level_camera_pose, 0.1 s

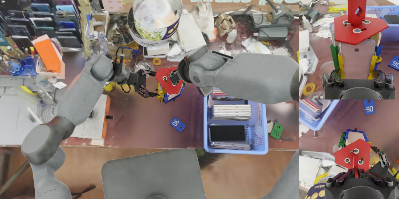R 83 999 350, -22 93 29, -78 1 -62, 10. L 42 1158 352, 81 59 -3, -4 0 -100, 79. Camera 1228, 0 97 25, 100 0 0
R521750337478593529422501438010 L510789338581559497496500400079

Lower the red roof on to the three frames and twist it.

R521750337478593529422501438000 L510789338581559497496500400038
